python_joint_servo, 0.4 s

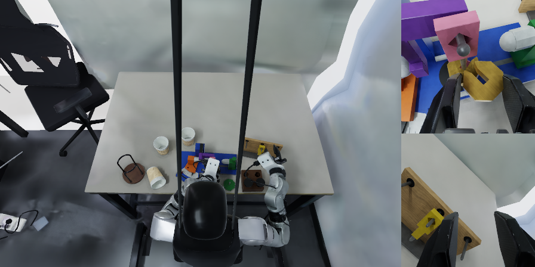R joints -7 -37 -19 -41 -12 46 30, 331 -260 194, 98 2 -18, 14 -71 69, 31. L joints -33 6 -32 -21 -65 63 66, 294 -33 72, 75 -24 -62, -31 -95 -1, 36. Camera -117 3 1061, 51 3 -86, 3 -100 -2
right.servo_j([-0.126, -0.642, -0.337, -0.714, -0.209, 0.798, 0.529])
right.gripper.move(0.031)
left.servo_j([-0.577, 0.107, -0.560, -0.374, -1.142, 1.098, 1.157])
left.gripper.move(0.036)

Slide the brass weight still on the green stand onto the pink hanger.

right.gripper.move(0.032)
left.servo_j([-0.600, 0.133, -0.537, -0.349, -1.141, 1.092, 1.113])
left.gripper.move(0.023)
